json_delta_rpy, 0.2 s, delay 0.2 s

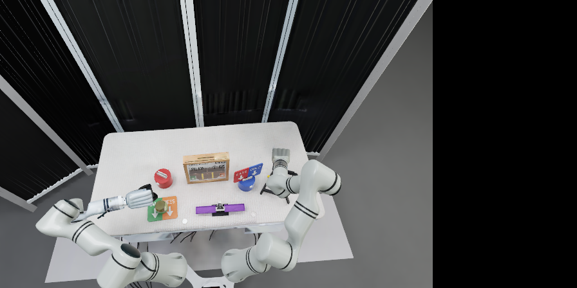R 433 -347 177, 2 28 -96, 97 -22 -5, 23, tips -16 97 108, -32 118 133, -29 87 77, -41 86 60, -60 81 54. L 344 249 163, 51 -11 -85, -19 -98 1, 0, tips 12 98 100, 39 103 132, 36 84 80, 49 85 63, 64 81 53. Camera -121 -46 1233, 55 -2 -83, -6 -100 -1

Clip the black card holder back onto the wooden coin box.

{"right": {"position": {"x": -4.5, "y": -5.3, "z": -21.9}, "rotation": {"roll": -1.3, "pitch": 0.6, "yaw": -4.3}, "grip": 0.27, "thumb": {"thumb_x": -0.3, "thumb_y": -0.5, "thumb_z": 0.9}}}
